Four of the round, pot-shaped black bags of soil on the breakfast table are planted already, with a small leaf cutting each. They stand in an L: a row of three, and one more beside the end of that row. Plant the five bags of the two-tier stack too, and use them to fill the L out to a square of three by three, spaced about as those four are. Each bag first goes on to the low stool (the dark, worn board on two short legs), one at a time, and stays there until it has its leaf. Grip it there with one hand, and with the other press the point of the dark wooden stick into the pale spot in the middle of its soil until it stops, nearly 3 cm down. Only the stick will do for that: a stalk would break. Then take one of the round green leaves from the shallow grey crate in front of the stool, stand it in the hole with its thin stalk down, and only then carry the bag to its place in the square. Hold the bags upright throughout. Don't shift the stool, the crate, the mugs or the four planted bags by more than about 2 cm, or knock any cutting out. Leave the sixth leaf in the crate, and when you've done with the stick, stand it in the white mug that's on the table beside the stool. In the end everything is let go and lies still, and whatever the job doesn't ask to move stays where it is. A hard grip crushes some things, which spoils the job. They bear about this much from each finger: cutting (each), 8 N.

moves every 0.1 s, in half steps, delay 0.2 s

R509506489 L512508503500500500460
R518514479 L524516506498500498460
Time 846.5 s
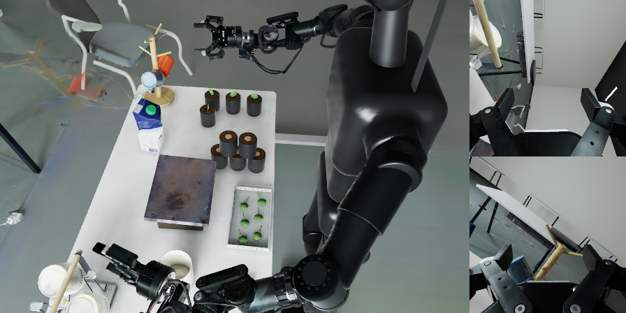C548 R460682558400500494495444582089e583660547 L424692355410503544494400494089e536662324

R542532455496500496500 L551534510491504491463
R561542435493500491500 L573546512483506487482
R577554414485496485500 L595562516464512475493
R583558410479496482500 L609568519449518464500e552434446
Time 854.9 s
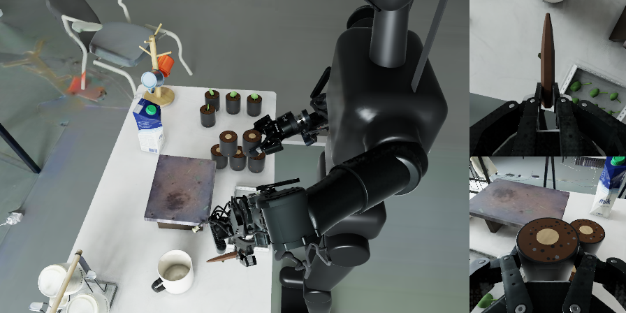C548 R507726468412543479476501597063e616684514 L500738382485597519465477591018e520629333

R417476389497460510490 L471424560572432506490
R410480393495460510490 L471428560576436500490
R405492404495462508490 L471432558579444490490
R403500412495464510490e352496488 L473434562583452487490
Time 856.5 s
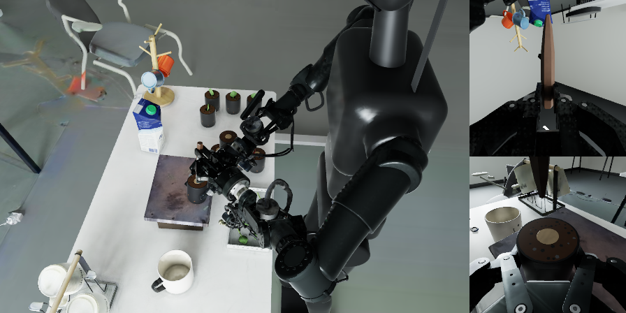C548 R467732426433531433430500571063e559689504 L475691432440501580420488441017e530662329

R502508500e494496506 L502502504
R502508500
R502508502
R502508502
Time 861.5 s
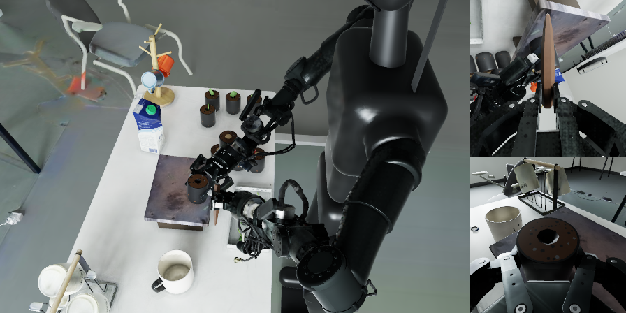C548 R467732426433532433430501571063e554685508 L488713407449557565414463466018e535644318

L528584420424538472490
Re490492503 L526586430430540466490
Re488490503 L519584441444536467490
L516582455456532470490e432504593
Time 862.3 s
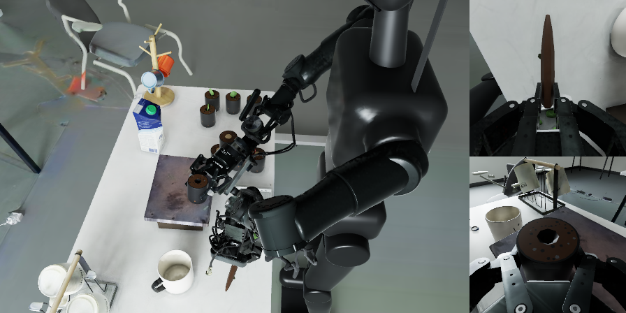C548 R467732426433532433430501571063e553684509 L500750379499600503406498533017e516640339

L504542500
L504530500
L500514502
L500504500
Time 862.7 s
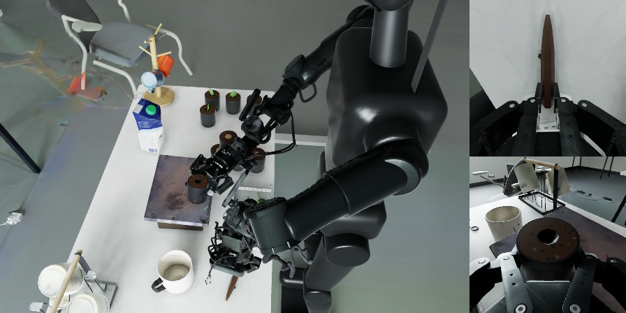C548 R467732426433532433430501571063e553684509 L501761378501600501406501535017e515648344

hold
hold
L498500500500500502522
L498500500500500502522
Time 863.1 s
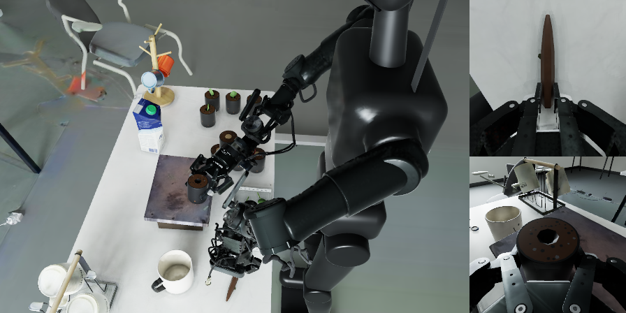C548 R467732426433532433430501571063e553684509 L501762378501600501406501535017e515649344

L502498500500498500516
L500496500
L500476500
L498456500
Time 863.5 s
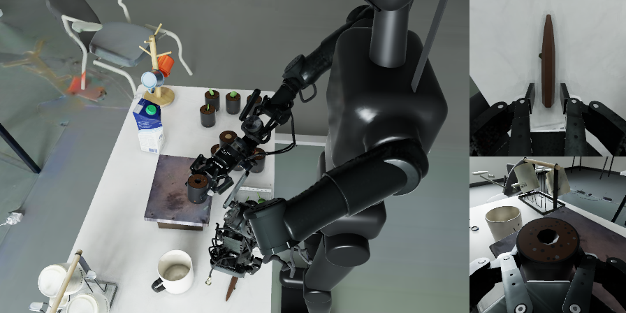C548 R467732426433532433430501571063e553684509 L501762378501600501406500535038e515648344

L498448506502510502500e492450499
L501450512502520504500e492448505
L504462522505548508500
L508474529509570511500
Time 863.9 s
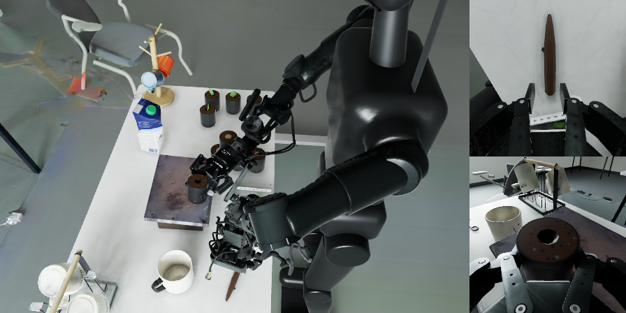C548 R467732426433532433430501571063e553684509 L502755379501600501408500539038e515642343

L514484529509584511500
L514486531509594513500
L515488533509598515500
L515490533511598515500
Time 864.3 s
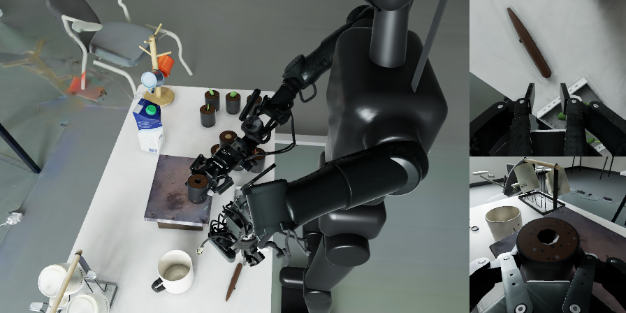C548 R467732426433532433430501571063e553684509 L504750384496600509441490580038e513635346

L515492533511596515500
L516494531511596517500
L518496531513596517500e497494516
L520498532513596519500e497496516
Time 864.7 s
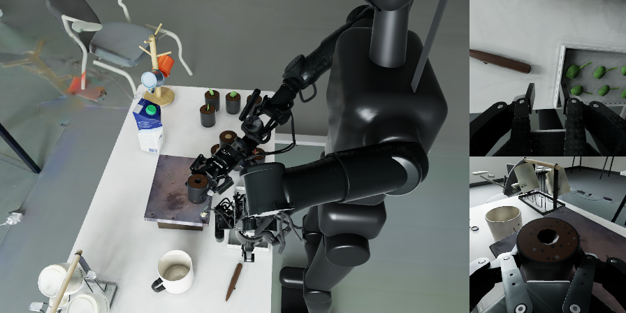C548 R467732426433532433430501571063e553684509 L507749390494598520511480597038e512631350

L518498531515594519500
L517498533515594519500
L514502531516594523500
L515502533518594524500
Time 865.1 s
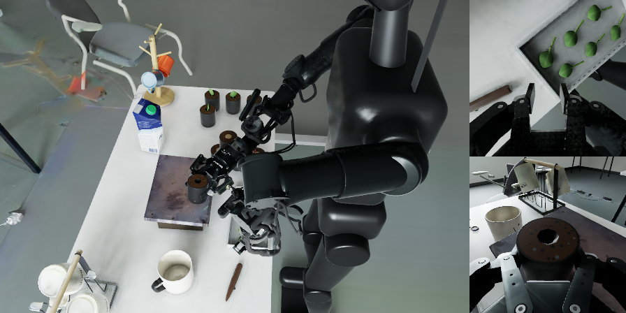C548 R467732426433532433430501571063e553684509 L511748397500595533575478563038e511630355

L516506531518590522500
L516506531521586520500
L516512529517570515500e496524522
L516516527513554513500e499528516
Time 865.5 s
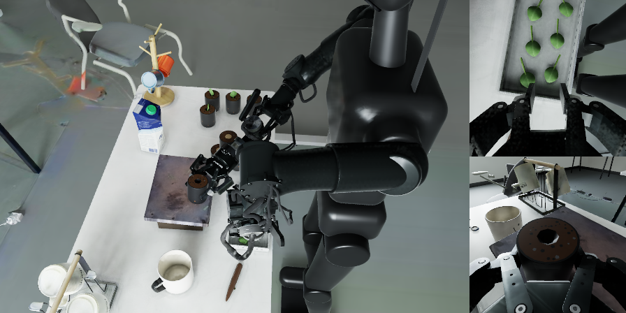C548 R467732426433532433430501571063e553684509 L513749403510590542599490498038e509632362

L512516525511532507500
L511516519506518502500
L507510511502508502500
L506502506
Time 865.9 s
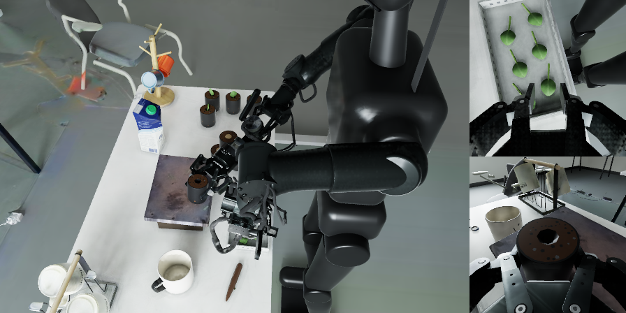C548 R467732426433532433430501571063e553684509 L516752408518587545593499464038e509636365

hold
hold
hold
hold
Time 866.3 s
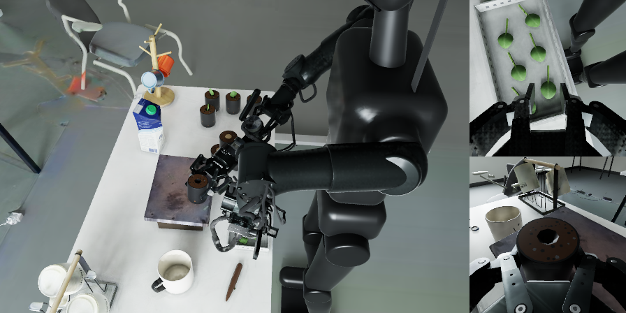C548 R467732426433532433430501571063e553684509 L516753409518587545593500462038e509638366

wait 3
L500514500
L500526500
L500534500
L502534500
L502530498e505534486
L504524498e505530482
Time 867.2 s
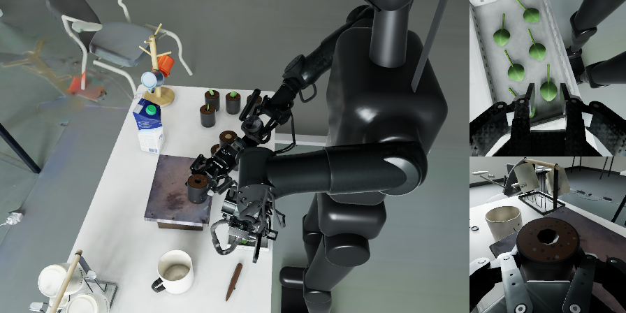C548 R467732426433532433430501571063e553684509 L516757409518587545593501462038e509642367

L498514496
L498506496
L496502496500498500495
L496500496500498500495
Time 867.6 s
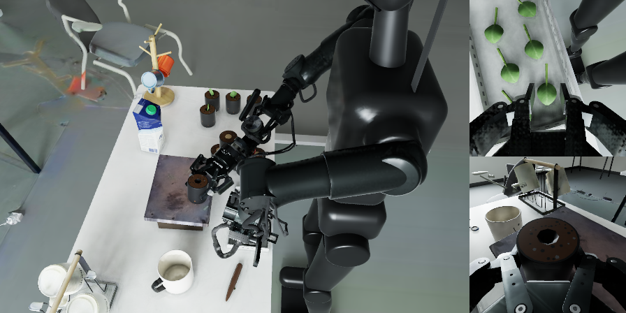C548 R467732426433532433430501571063e553684509 L517761409519587545592500462038e510646365

L496500498500500500495
L498500500500500500495
L500500500500500500495
L502500500500500500495
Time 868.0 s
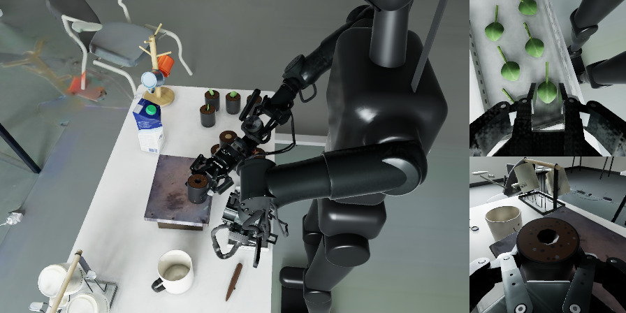C548 R467732426433532433430501571063e553684509 L516761409518587545593500462032e510646365

hold
hold
hold
hold
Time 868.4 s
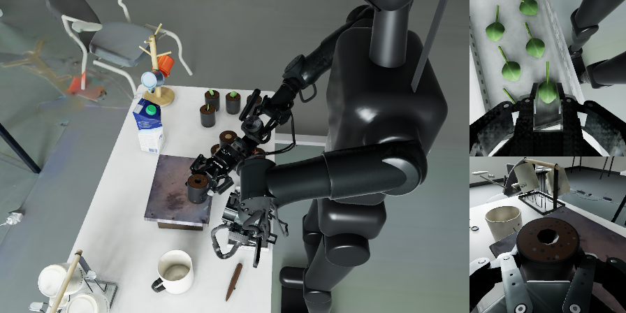C548 R467732426433532433430501571063e553684509 L516761409518587546593500462028e510646365

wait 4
L498486500
L498472500
L494450500500496498500
L494436500500494498500
L488430503501476492500
L483430507499458484500
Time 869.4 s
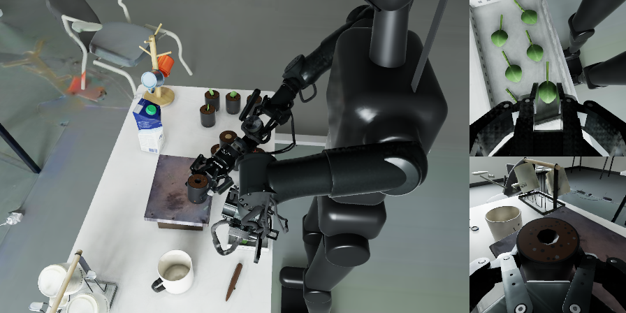C548 R467732426433532433430501571063e553684509 L517754409519587546593499463028e509640363

L479434508500438472500
L477436510501424466500e515470433
L475442508503418462500e520480429
L477444510505414458500
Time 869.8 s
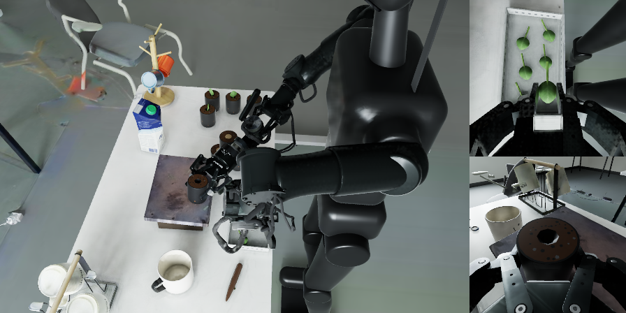C548 R467732426433532433430501571063e553684509 L514741410515585551599483498028e510630356

L473450510507416456500
L473450512509418457500
L471454510510418455500
L471454512512418453500
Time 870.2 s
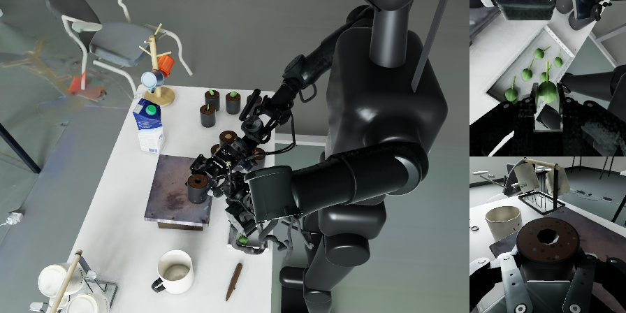C548 R467732426433532433430501571063e553684509 L510730413506579561572454552028e514627344

L469456514516420453500
L469456514518422453500
L467458513520422451500
L465458515522422452500e523514464
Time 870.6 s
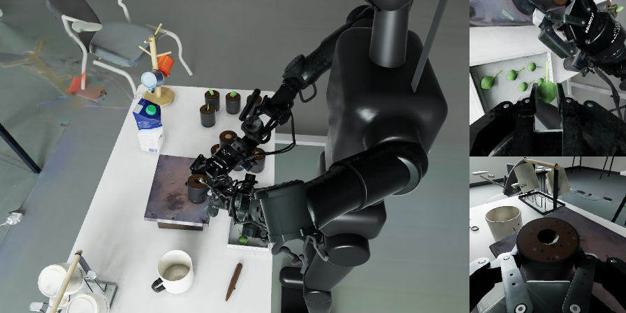C548 R467732426433532433430501571063e553684509 L504721416494573568511432573028e519626336

L465462513524422452500e521520468
L465462513528424452500
L465464515532426450500
L460464519534426453500
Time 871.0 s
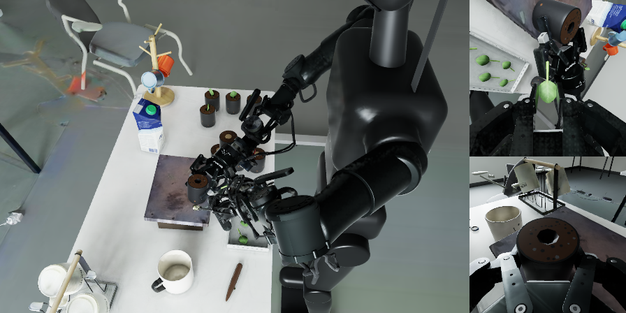C548 R467732426433532433430501571063e553684509 L497712420478566572448430548028e522629330

L460470519536428453500
L460472521540430453500
L460478521540436457500
L458482523539442459500
